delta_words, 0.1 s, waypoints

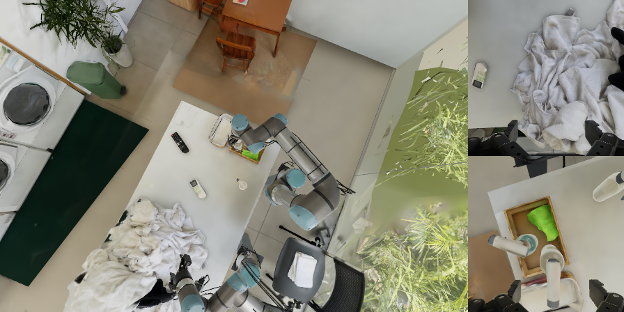R 30 1275 303, 0 100 0, -66 0 -75, 88. L -269 1128 -349, -42 88 22, -47 -1 -88, 87. Camera 1551, 0 99 15, 100 0 0

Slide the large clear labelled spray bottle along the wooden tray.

R right 0 tipaway 0 close 4
